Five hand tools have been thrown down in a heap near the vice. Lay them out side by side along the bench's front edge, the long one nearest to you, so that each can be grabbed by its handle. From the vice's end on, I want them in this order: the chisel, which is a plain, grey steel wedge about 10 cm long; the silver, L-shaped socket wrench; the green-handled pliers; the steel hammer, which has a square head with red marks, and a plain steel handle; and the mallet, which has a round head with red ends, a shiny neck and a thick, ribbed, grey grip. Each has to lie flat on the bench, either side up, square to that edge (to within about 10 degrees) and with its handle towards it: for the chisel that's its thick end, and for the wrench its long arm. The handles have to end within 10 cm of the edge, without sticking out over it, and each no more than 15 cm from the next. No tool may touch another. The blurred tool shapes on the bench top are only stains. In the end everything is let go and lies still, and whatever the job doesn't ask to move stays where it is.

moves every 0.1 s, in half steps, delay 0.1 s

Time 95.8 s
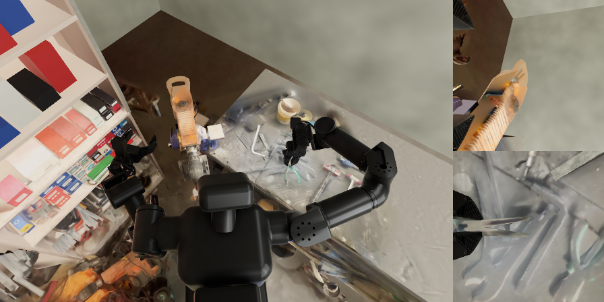C561 R579779386502600498599498489015e622690327 L410742411522526594597501477103e427771295

R554514456500562500490
R547518460500556500490
R540528465498548501490
R536538470498542501490
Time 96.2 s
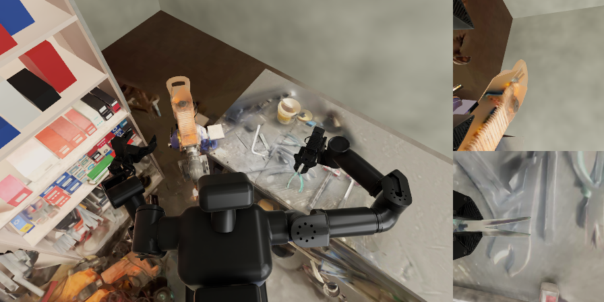C561 R590783378501600497585497447015e629698309 L410742411522526594597501477103e427771295

R524546476497526499490
R508550485498512501490
R503540492
R503530494
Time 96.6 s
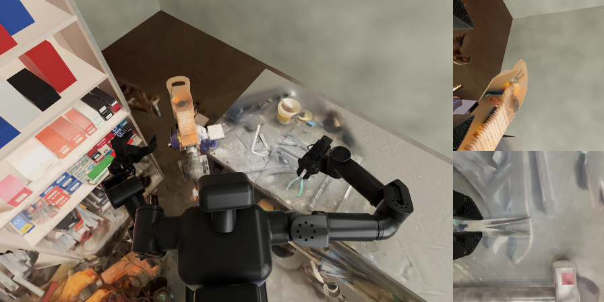C561 R593791375500600497575498434015e629701303 L410742411522526594597501477103e427771295

R504516498499500498520
R503506496499500498520
R501502497499500498517
R501502497500500500507
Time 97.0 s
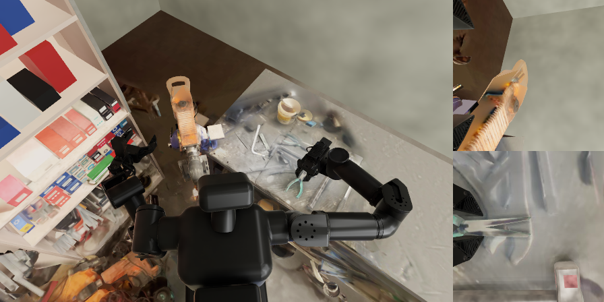C561 R594793374501600497575498434029e629701304 L410742411522526594597501477103e427771295

R501502497
R501502497
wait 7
R501480502
R501462502
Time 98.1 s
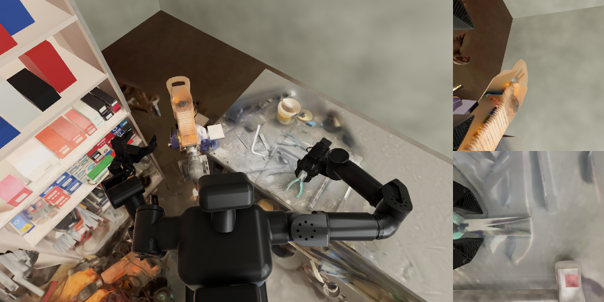C561 R594793374501600497575497434032e629701304 L410742411522526594597501477103e427771295

R483440520500496500500
R470428534502492499500
R442438562504482500506
R419456579504478500506
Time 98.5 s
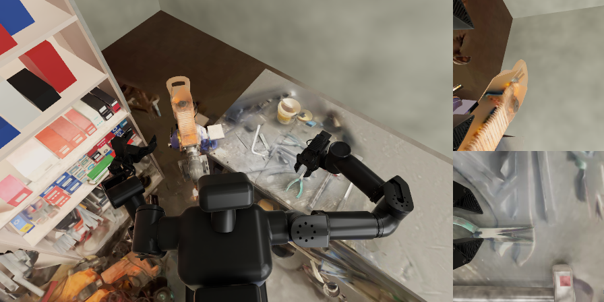C561 R589782378500600496578497437033e628699308 L410742411522526594597501477103e427771295

R411472588504474498505
R409484589502474499500
R407492585502474499500e441488615
R409494584502474499500e433506605
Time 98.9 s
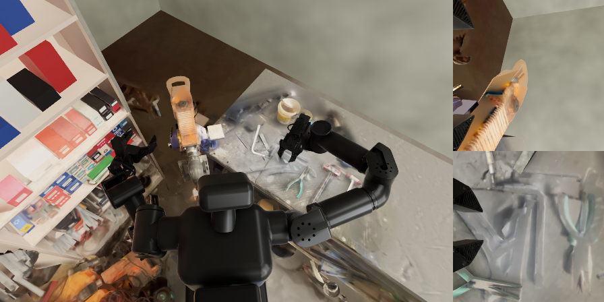C561 R571777395500600499588499452037e620689331 L410742411522526594597501477103e427771295

R402502581499476503500
R403500585501476502500
R411504581502478499500
R418510575500482500500e409532573
